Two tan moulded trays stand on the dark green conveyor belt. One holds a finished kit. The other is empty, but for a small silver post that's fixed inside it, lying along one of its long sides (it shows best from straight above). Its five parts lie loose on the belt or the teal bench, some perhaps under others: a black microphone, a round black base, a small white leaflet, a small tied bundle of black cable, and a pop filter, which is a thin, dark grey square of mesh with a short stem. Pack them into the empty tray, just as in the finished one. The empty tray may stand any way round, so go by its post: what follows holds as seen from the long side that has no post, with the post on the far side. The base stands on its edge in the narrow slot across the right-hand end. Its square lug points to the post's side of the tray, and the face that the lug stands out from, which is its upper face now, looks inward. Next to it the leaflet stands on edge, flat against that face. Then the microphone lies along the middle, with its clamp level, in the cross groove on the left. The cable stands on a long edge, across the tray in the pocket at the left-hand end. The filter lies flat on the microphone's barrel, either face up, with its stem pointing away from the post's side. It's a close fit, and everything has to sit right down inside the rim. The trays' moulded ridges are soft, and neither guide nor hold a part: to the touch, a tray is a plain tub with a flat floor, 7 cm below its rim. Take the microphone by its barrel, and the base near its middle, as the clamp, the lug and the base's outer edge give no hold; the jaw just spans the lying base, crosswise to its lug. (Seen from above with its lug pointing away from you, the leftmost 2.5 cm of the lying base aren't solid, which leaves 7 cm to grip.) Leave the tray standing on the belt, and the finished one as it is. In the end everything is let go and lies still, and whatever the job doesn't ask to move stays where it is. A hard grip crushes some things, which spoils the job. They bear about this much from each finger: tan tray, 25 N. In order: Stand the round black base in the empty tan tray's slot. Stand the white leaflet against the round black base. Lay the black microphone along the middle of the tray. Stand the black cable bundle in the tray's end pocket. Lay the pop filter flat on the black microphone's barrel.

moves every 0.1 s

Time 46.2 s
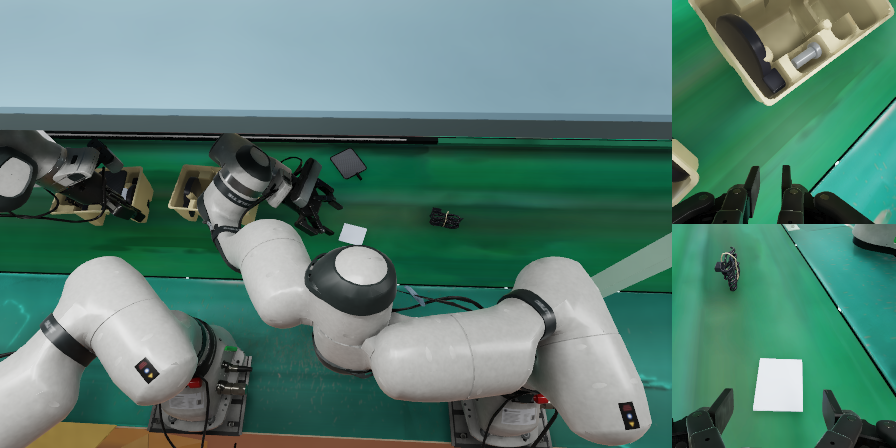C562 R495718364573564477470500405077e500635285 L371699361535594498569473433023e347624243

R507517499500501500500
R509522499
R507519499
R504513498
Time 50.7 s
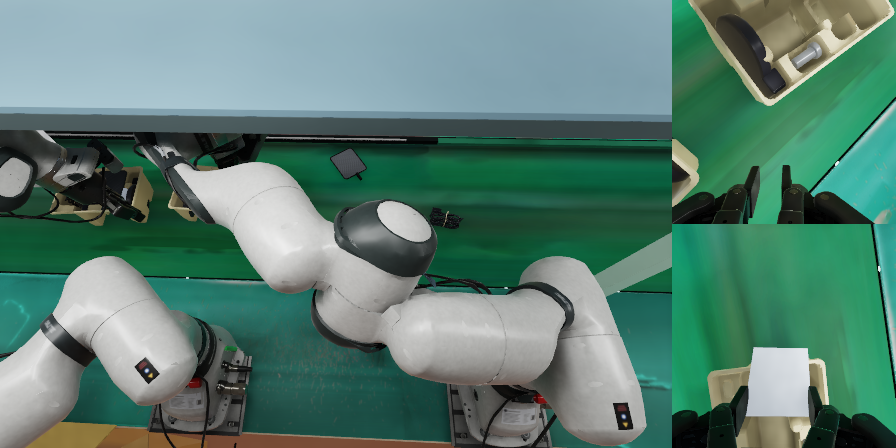C562 R433692380503600494477495403054e506614291 L371699361535594498569473433023e347624243

R470491508504498512490
R470494509504498513490
R467495509504498515490
R476497507503499512490
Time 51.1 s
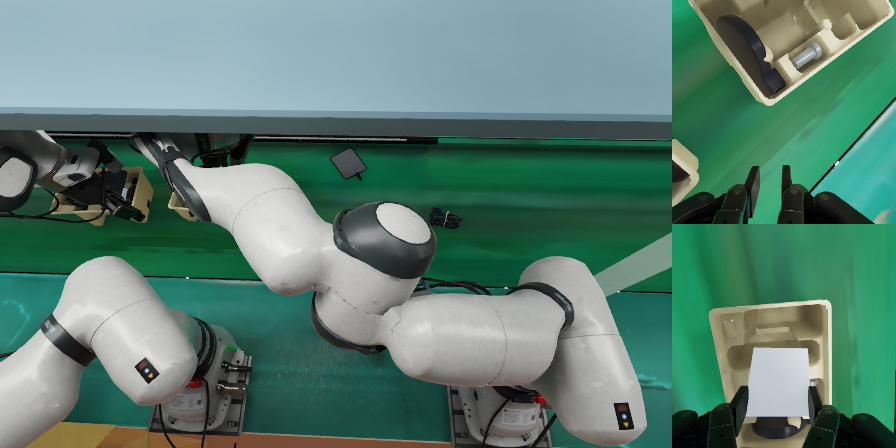C562 R420690384484599499480496402054e505614290 L371699361535594498569473433023e347624243

R475499506504498513490
R470499507504497517490
R480500506503498512490
R490502503502499507490
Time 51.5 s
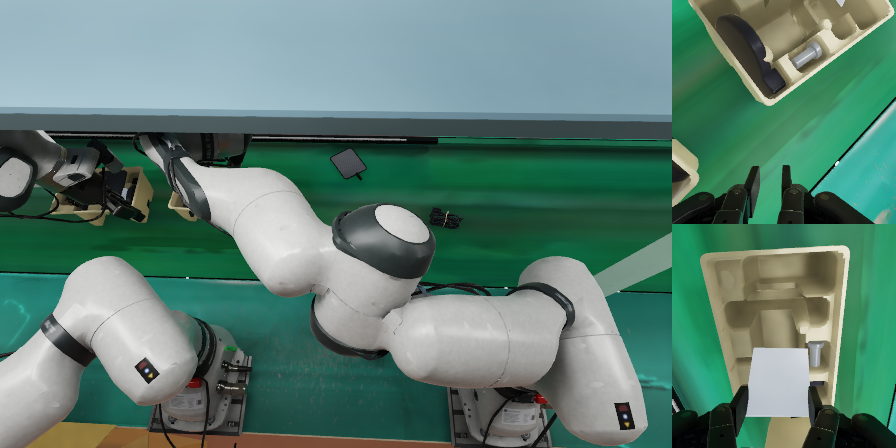C562 R410690387467594503483497401054e505614289 L371699361535594498569473433023e347624243

R488499502502498508490
R484501503503498510490
R487504504502498510490
R486502503502498510490
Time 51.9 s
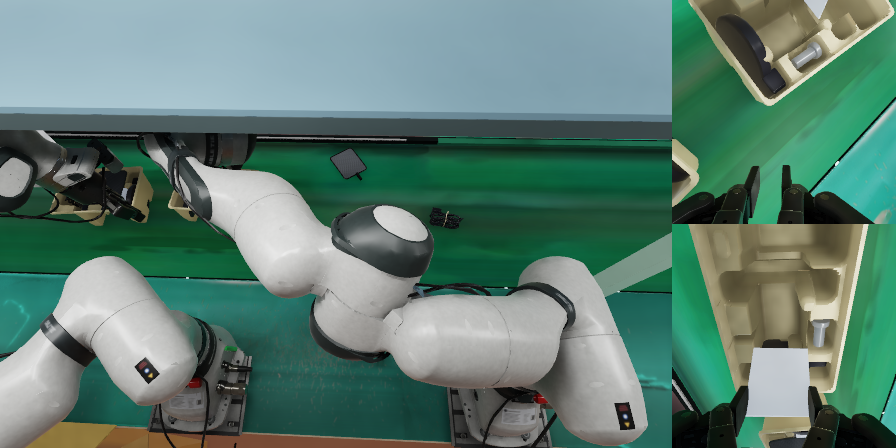C562 R404691388454589505486498401054e505614289 L371699361535594498569473433023e347624243

R488502503502498510490
R494500502502499506490
R494500501501499505490
R493500501501498506490
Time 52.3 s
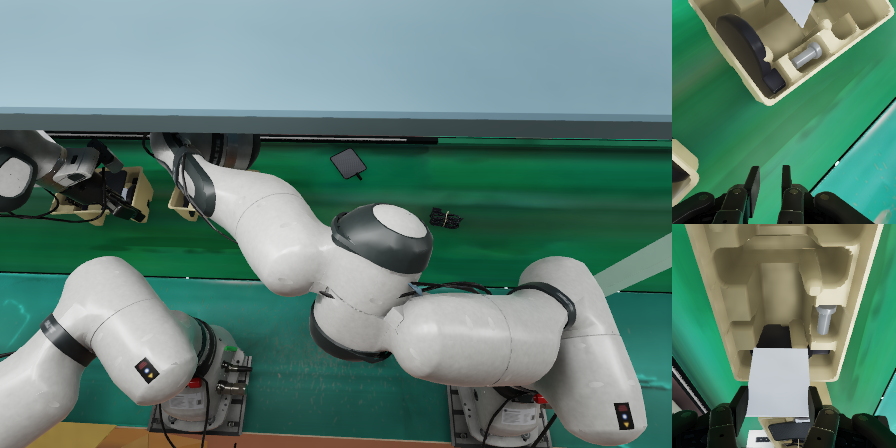C562 R401692389446584506488499401054e505614289 L371699361535594498569473433023e347624243

R493501502501498507490
R494502503502499506490
R493500501502499506490
R492500501502499506490
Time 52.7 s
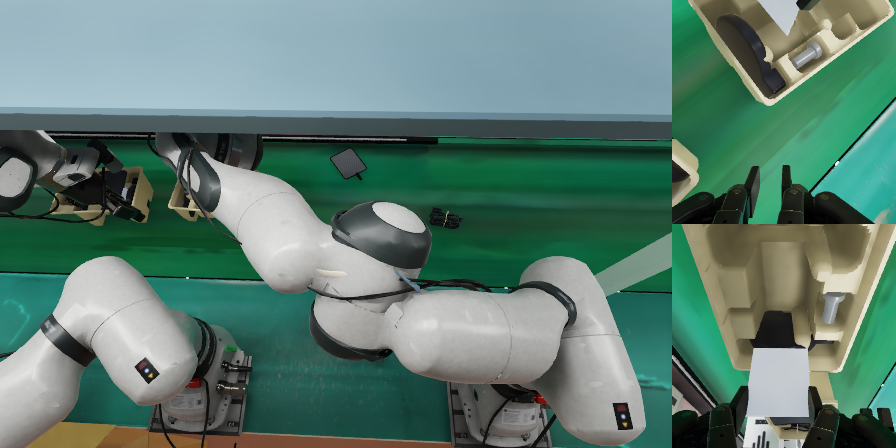C562 R398693389438578507489500401054e505615290 L371699361535594498569473433023e347624243

R496501501501499504490
hold
hold
R500498499
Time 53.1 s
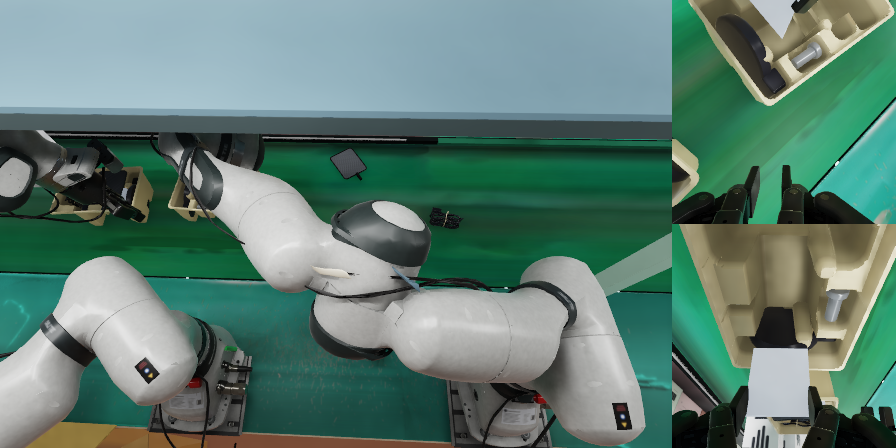C562 R397693390436577507490500401054e505615290 L371699361535594498569473433023e347624243

hold
hold
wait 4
R501501501500501500490
R502503501500502500490
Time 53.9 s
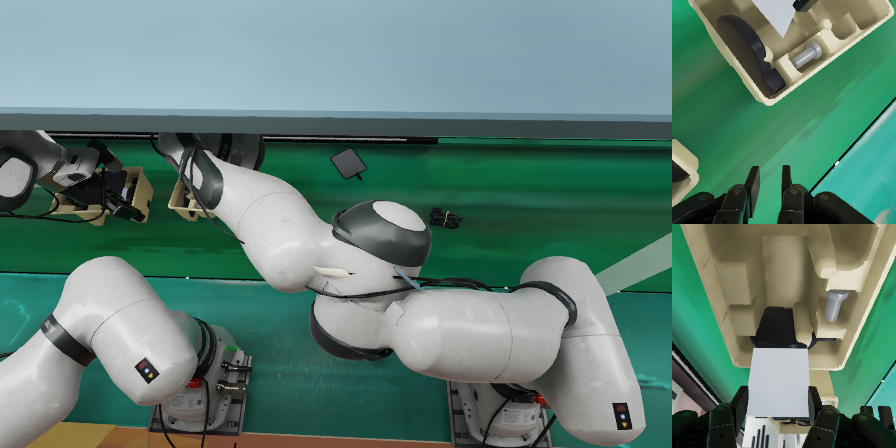C562 R397693390436577507489500401054e505615290 L371699361535594498569473433023e347624243

R501506500
R499507500
R498507501
R498507502
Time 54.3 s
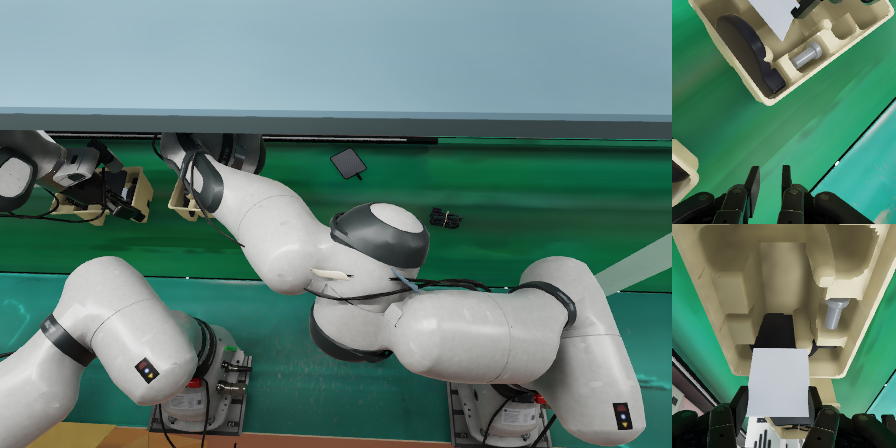C562 R398696390437577508488500401054e505616289 L371699361535594498569473433023e347624243

R498507501
R498508501
R498508501
R498507502
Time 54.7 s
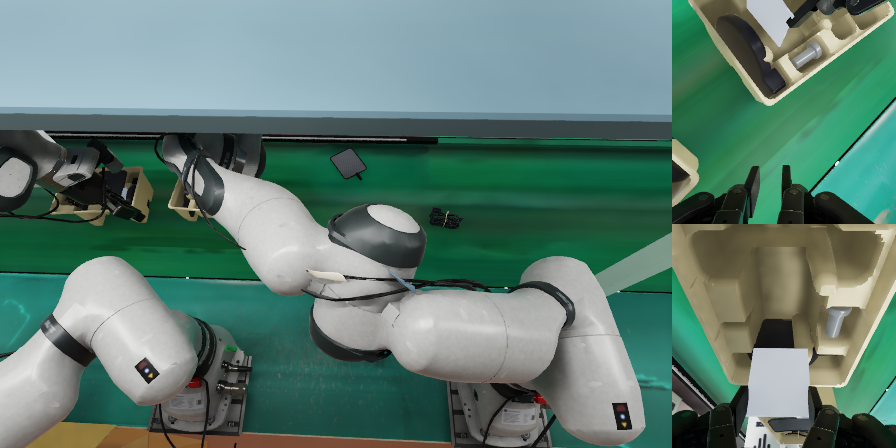C562 R398699389437577508488500401054e504617290 L371699361535594498569473433023e347624243

R498507502
R498507502
R498508501
R497507501
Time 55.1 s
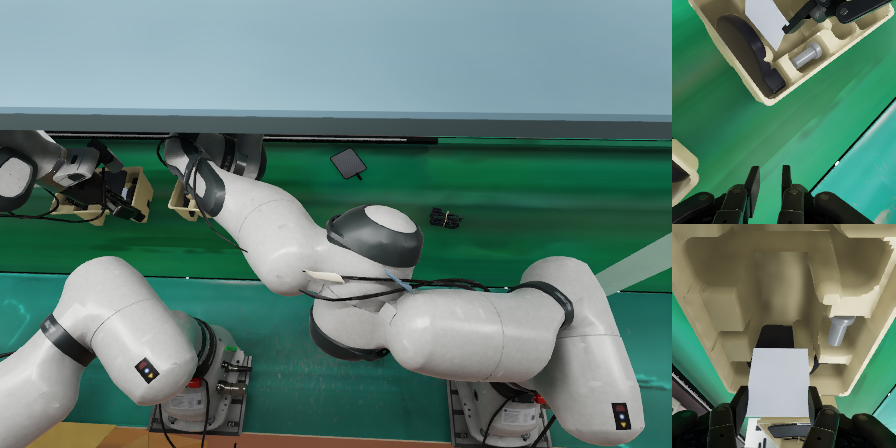C562 R397702389437577508488500401054e504619290 L371699361535594498569473433023e347624243

R497506502
R498506502
R499507502
R498507501
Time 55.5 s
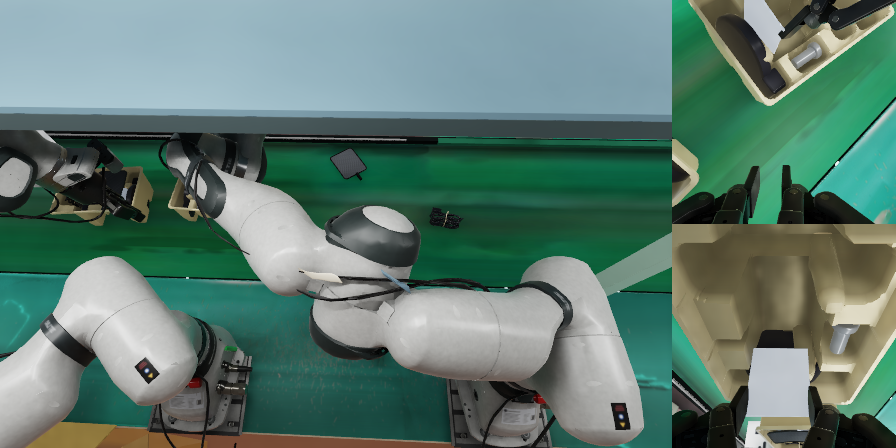C562 R397704390437577508488500401054e504620291 L371699361535594498569473433023e347624243

R497508501
R498508502
R498508502
R498507501
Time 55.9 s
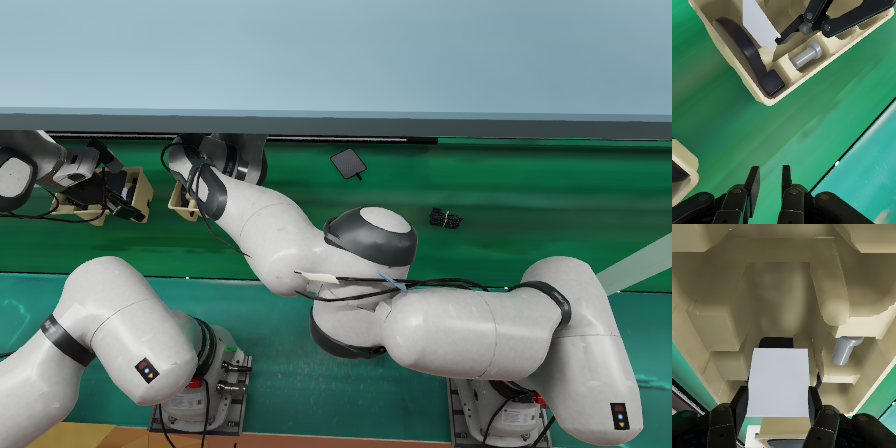C562 R397707390437577508488500401054e503622292 L371699361535594498569473433023e347624243

R497507501
R498507502
R498507502
R498507502
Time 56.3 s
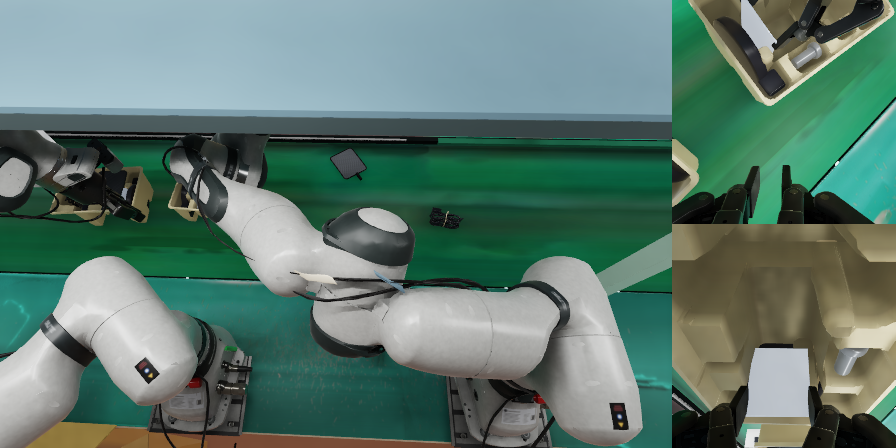C562 R397710390437577508488500401054e503624292 L371699361535594498569473433023e347624243

R498508501
R498507501
R498506501
R498505501
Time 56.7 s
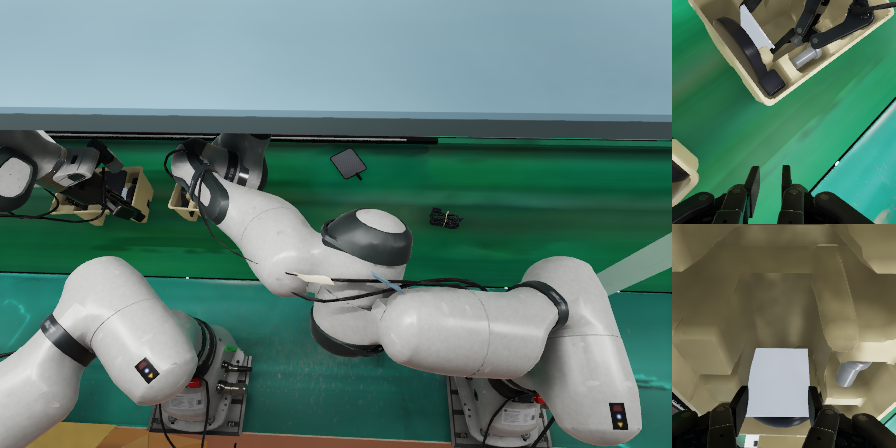C562 R396713390437577508488500401054e503626293 L371699361535594498569473433023e347624243

R498504502
R499502502
R499501501
hold
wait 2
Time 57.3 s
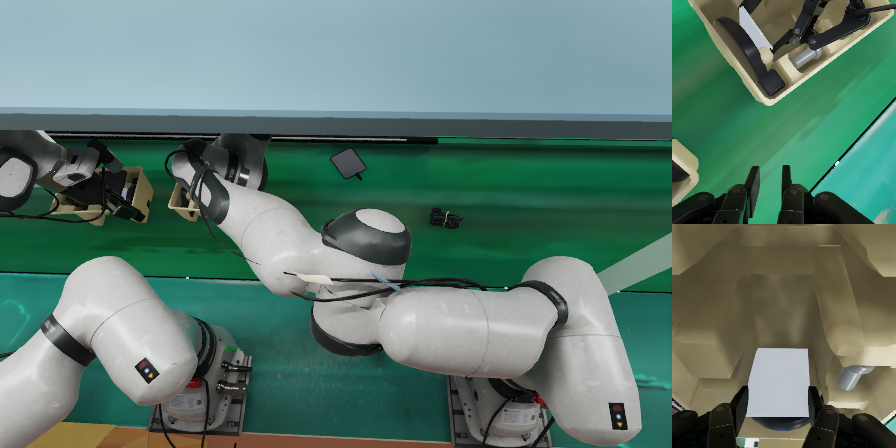C562 R396713390436577508488500401054e503626293 L371699361535594498569473433023e347624243

R499501501500500500514
R499501501500500500510
R499500501500500500510
hold
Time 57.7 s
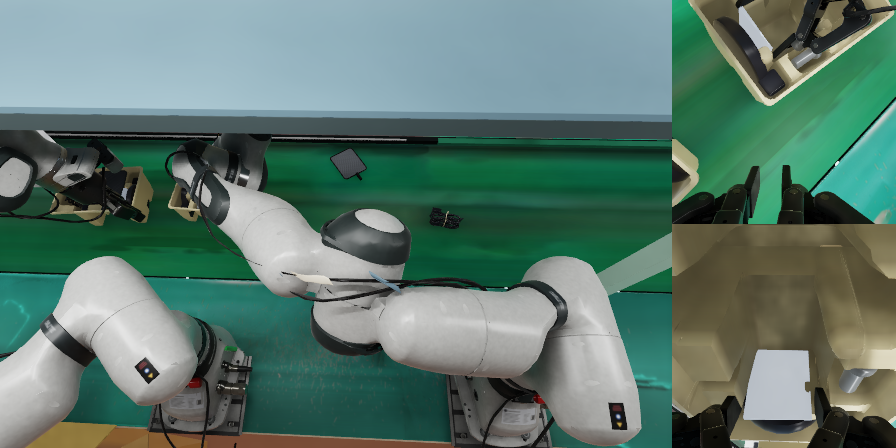C562 R396714390436577508488501401065e503626293 L371699361535594498569473433023e347624243

R500490500
R500483500
R507468498
R514460496
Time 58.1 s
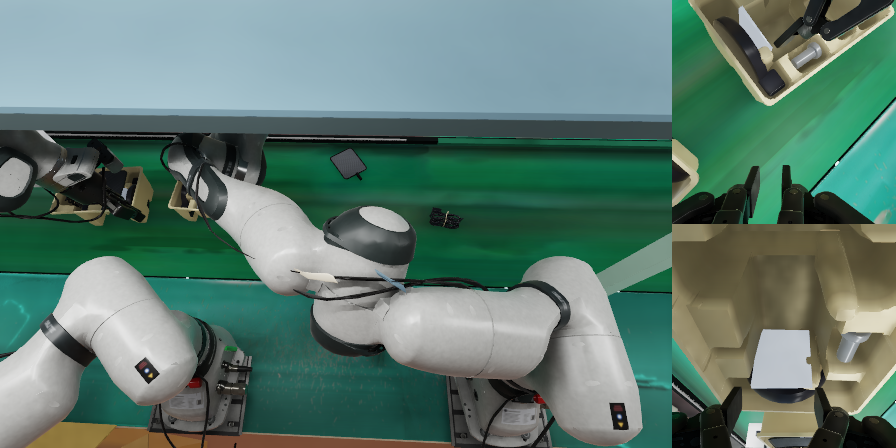C562 R397705391436576508488501401065e504622291 L371699361535594498569473433023e347624243

R524468488501497498514
R529484480503493497514
R532495477504491496512
R520495485502495498500
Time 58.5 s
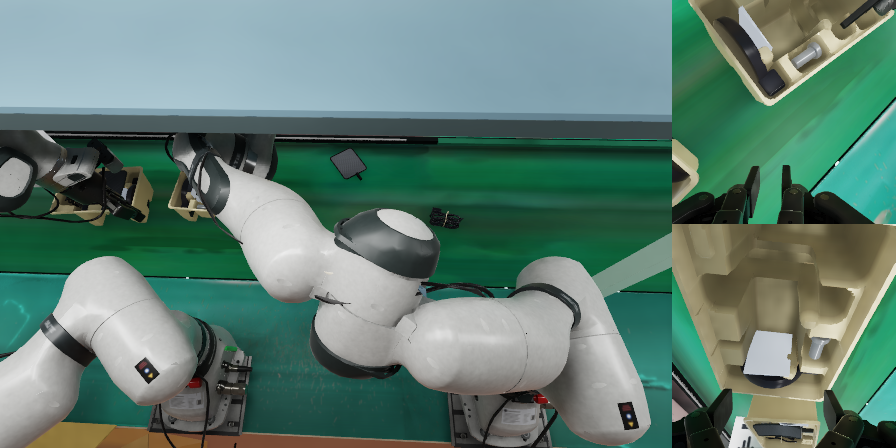C562 R407697384438578506497505400079e506609283 L371699361535594498569473433023e347624243

R519495485501494498500
R525502482504491497500
R532503475504490496500
R521498481503494498500
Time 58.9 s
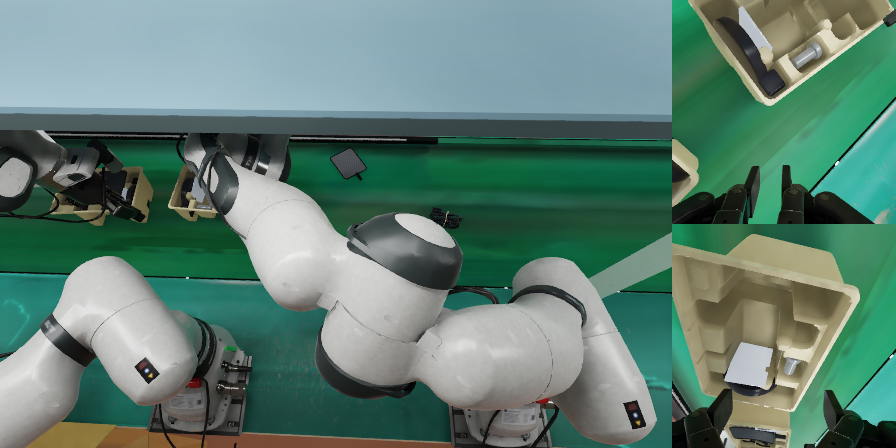C562 R416697377440580503508509401079e509602278 L371699361535594498569473433023e347624243

R520500483503493497500e505490484
R525504482504490497500e506490483
R532505475504490496500
R530502474504490497500
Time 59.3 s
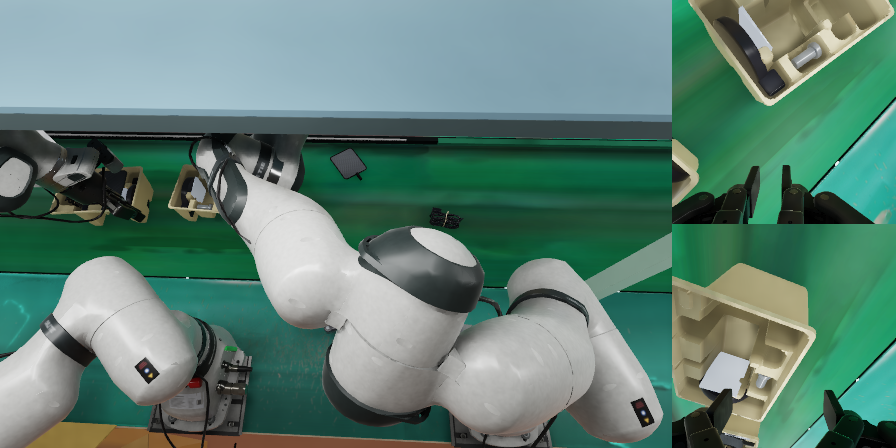C562 R425698369443582500522515404079e512597271 L371699361535594498569473433023e347624243

R529503476504489497500
R527504479503490497500
R527504479504491497500
R527503476504490497500
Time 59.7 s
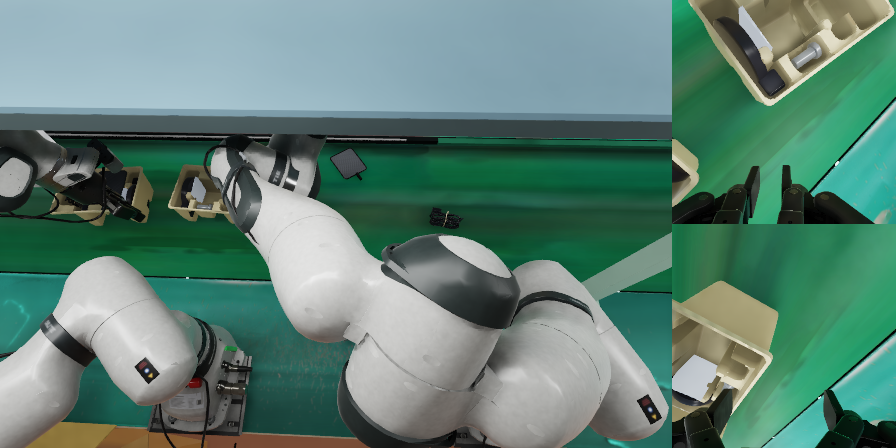C562 R436700360447585496537519409079e517591266 L371699361535594498569473433023e347624243

R524503479503491498500
R525503480503491498500
R527504480504489497500
R522504481503492497500e509493485
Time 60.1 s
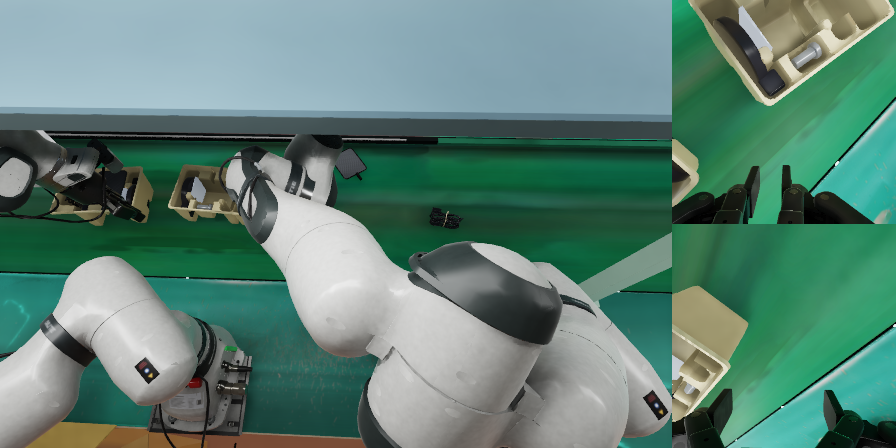C562 R446701352451587494549522416079e521586262 L371699361535594498569473433023e347624243

R520503481504492498500e510494485
R524505480505489498500
R521504483502493498500
R519502484502493498500
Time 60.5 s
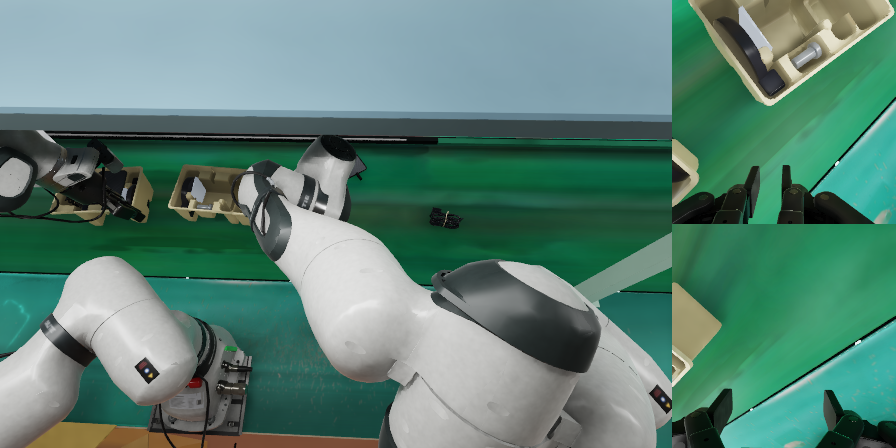C562 R454703345454588493560525424079e526583256 L371699361535594498569473433023e347624243

R521503482504490497500
R529506475504489496500
R527504475505489496500
R524503479505489497500
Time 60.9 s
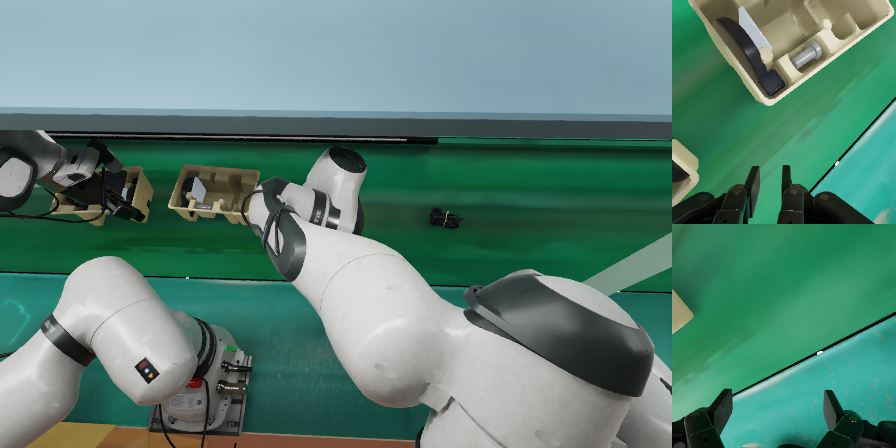C562 R463705337459591492572527436079e531580252 L371699361535594498569473433023e347624243

R524504480504489497500
R524504480504489497500
R522503481505490496500e514497482
R521504481505490496500e513499480
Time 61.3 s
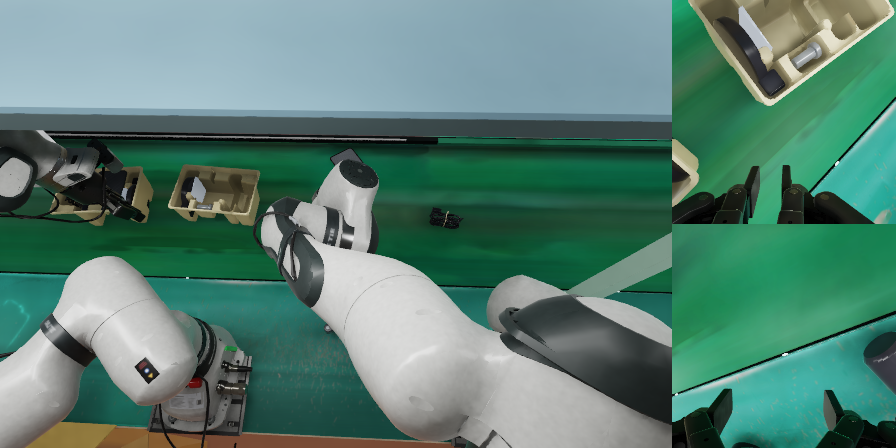C562 R472707329465593492582527450079e537578246 L371699361535594498569473433023e347624243

R520504481505490496500
R519503483505490496500
R519503484505490496500
R518503484505490495500
